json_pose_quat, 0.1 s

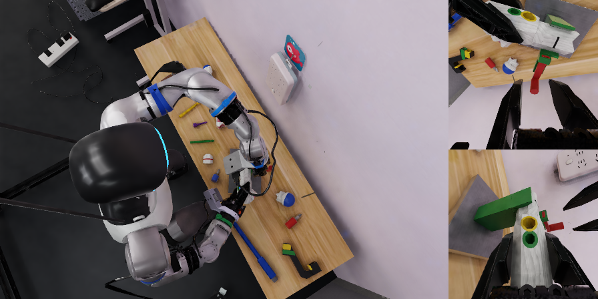R 253 -29 106, 72 67 -19, 37 -13 92, 35. L 305 -2 172, 17 -16 -97, 12 98 -14, 34. Camera 148 -161 1067, 8 26 -96, 95 -30 0
{"right": {"position": [0.253, -0.029, 0.106], "rotation": [0.145, 0.427, 0.644, 0.618], "gripper": 0.035}, "left": {"position": [0.305, -0.002, 0.172], "rotation": [0.090, 0.054, 0.992, -0.074], "gripper": 0.034}}

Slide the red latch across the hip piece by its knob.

{"right": {"rotation": [0.145, 0.428, 0.644, 0.618], "gripper": 0.000}, "left": {"position": [0.328, -0.003, 0.182], "rotation": [0.139, 0.166, 0.976, -0.018]}}
